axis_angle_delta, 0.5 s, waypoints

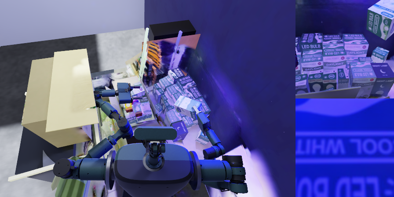R 365 -287 461, 94 27 -23, -12 -36 -92, 82. L 496 80 478, 19 -96 -19, -98 -20 8, 86. Camera -125 41 1369, 54 -2 -84, 1 -100 2

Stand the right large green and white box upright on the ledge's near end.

right position: -5.4 -5.5 -10.4; rotation: -0.80 0.56 -0.23 27.0; gripper: 7.4
left position: 0.0 0.0 0.0
